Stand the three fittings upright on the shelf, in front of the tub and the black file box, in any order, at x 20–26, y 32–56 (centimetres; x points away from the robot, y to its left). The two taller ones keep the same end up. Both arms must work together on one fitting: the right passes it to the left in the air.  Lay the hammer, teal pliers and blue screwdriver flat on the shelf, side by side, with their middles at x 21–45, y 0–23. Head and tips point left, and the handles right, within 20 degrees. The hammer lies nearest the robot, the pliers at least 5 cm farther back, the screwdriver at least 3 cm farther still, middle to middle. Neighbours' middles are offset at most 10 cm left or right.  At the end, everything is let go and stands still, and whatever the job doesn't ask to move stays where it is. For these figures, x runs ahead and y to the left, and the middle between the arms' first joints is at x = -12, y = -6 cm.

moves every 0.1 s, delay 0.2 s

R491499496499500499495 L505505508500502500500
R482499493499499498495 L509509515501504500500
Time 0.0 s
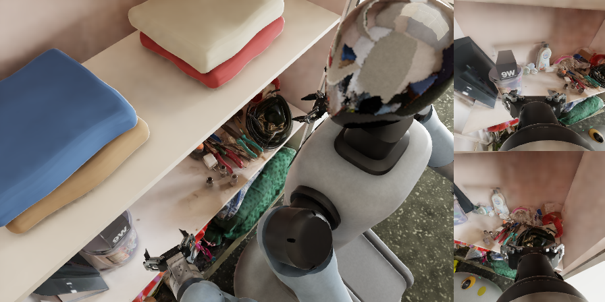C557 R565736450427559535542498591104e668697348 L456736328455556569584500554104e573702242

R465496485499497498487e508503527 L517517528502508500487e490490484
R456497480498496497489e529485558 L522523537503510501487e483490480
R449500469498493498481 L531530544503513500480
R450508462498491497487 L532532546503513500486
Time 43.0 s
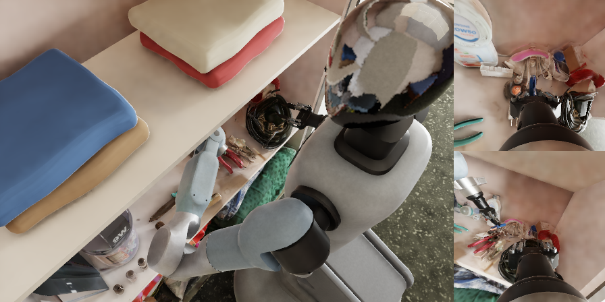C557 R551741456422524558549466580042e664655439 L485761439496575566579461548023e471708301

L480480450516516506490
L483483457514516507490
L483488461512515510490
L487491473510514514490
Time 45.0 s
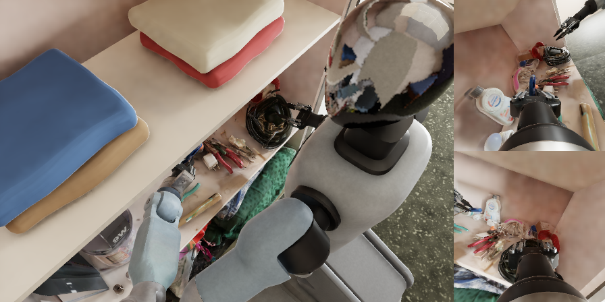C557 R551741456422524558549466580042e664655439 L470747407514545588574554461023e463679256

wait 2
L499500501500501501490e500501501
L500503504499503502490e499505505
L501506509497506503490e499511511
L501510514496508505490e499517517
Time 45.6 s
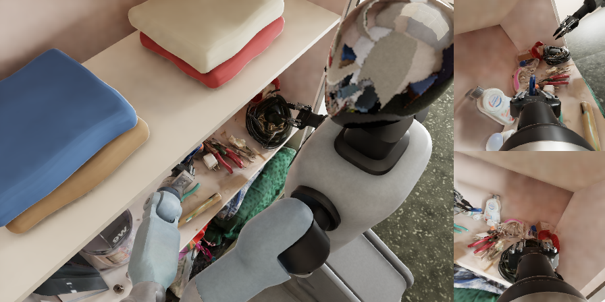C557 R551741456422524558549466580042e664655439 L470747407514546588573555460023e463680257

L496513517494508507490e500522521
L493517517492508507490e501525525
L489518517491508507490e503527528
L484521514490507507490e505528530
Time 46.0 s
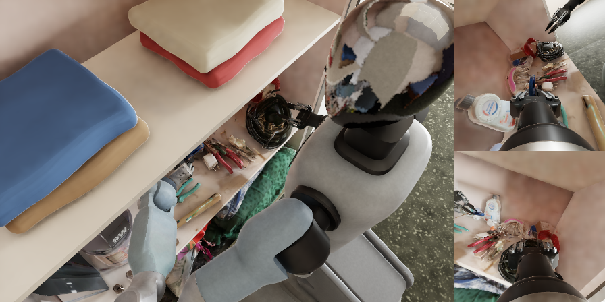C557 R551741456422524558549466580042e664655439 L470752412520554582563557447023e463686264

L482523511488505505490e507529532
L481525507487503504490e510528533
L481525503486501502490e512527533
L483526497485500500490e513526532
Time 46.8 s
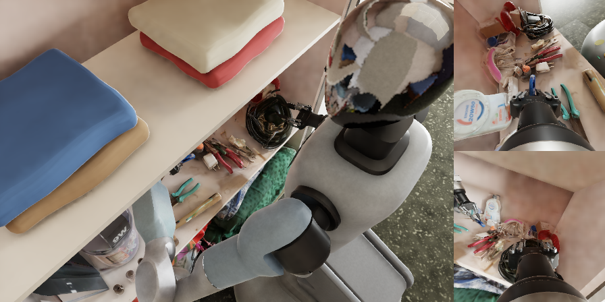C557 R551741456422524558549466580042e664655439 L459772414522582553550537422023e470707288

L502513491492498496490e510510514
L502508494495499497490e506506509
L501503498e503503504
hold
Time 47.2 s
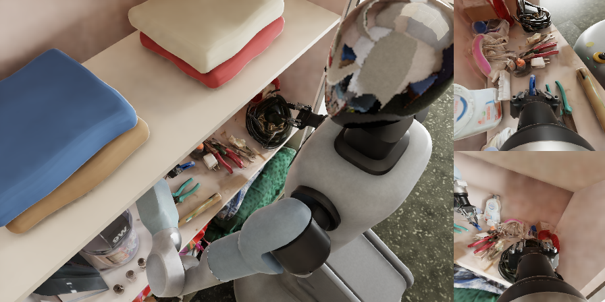C557 R551741456422524558549466580042e664655439 L459777411525587542552524418023e474712296

hold
L502501500
L502501500
hold
hold
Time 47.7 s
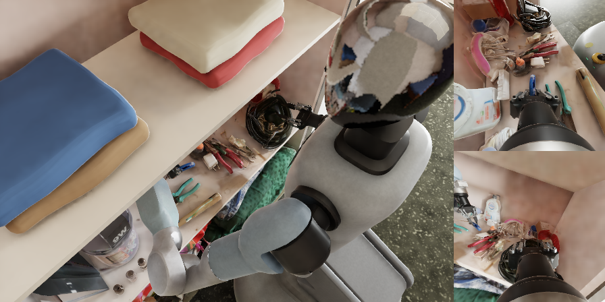C557 R551741456422524558549466580042e664655439 L459778410526588541553523418023e475712297

hold
L500500500500500500522
L500499500500500500522
L500499500500500500520
L500499500500500500507e491492496
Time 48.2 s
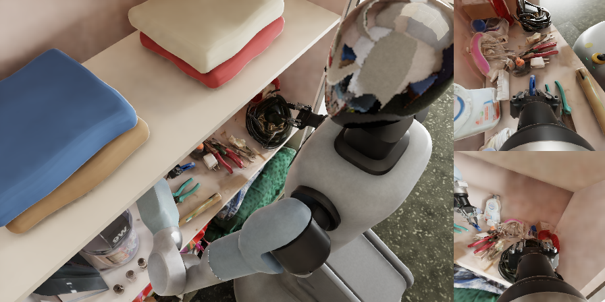C557 R551741456422524558549466580042e664655439 L459778410526588541553523418030e474712297

L498493497e487488492
L493487492
L497476487502499502500
L501470483504498502500
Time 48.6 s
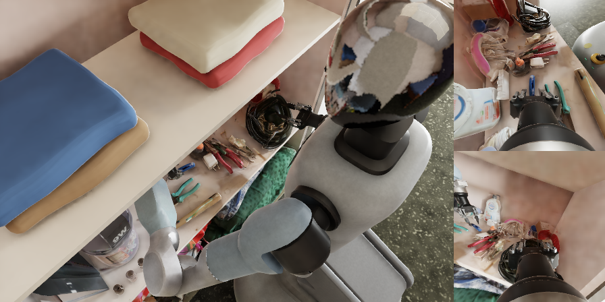C557 R551741456422524558549466580042e664655439 L458776409526588541553522418043e472710294

L511470477508495504500e500489447
L520473475511493506500e508490436
L528479471510495507500
L531479475510495506500
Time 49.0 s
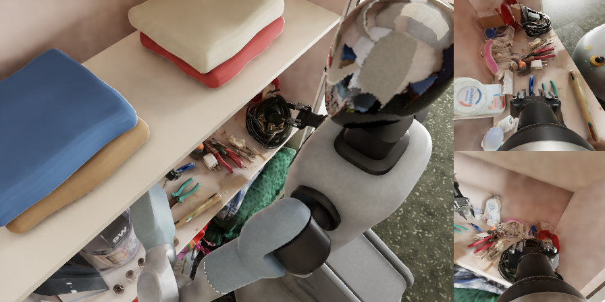C557 R551741456422524558549466580042e664655439 L458766402518585549557532424043e472707280

L524484480508496505500
L519489485506498503500
L511494493503499501500
L505498497
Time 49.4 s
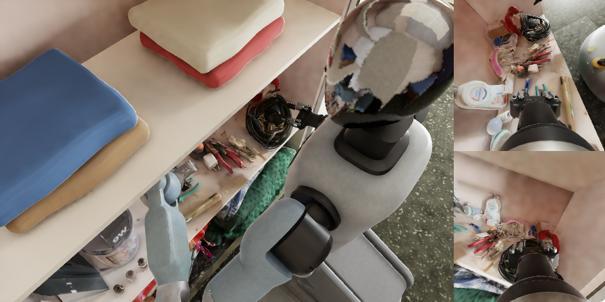C557 R551741456422524558549466580042e664655439 L466759393507580560558546433043e478704260

L502499500
hold
hold
hold
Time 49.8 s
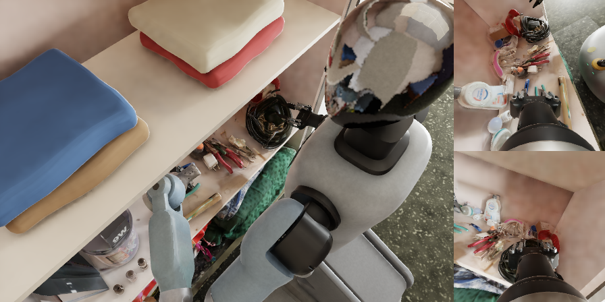C557 R551741456422524558549466580042e664655439 L468757392506579561559547434043e480703257

hold
hold
hold
hold
hold
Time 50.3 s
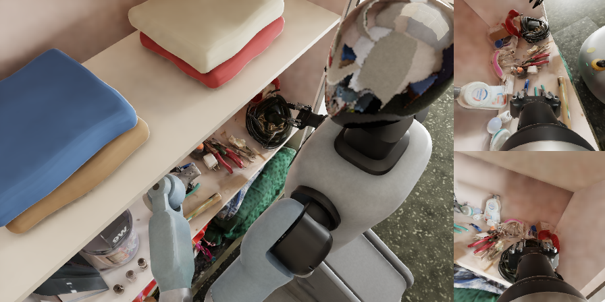C557 R551741456422524558549466580042e664655439 L468758392506579561559547434043e479703257

hold
hold
hold
hold
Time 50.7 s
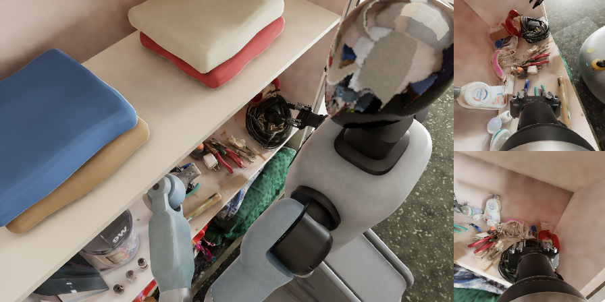C557 R551741456422524558549466580042e664655439 L468758392506579561559547434043e479703257

hold
hold
hold
hold
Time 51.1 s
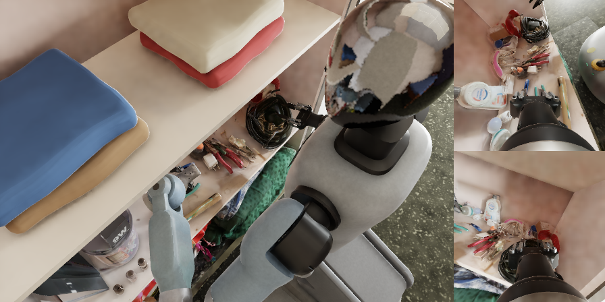C557 R551741456422524558549466580042e664655439 L468758392506579561559547434043e479703257

hold
hold
hold
hold
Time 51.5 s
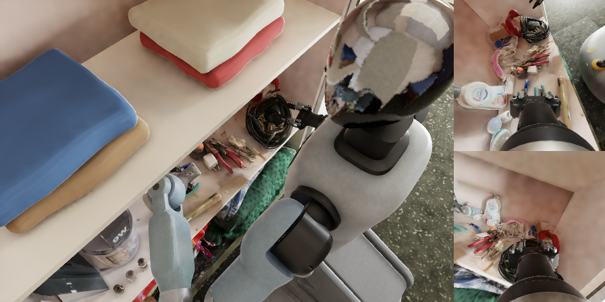C557 R551741456422524558549466580042e664655439 L468758392506579561559547434043e479703257

done
